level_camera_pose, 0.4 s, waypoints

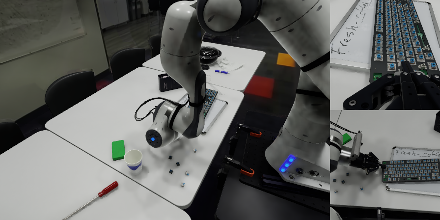R 93 633 719, 42 47 78, 89 -5 -45, 2. Camera 689, -1 60 80, 100 2 0
R523658430542547578589495455002

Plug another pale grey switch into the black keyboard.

R523659430543546578589494455000
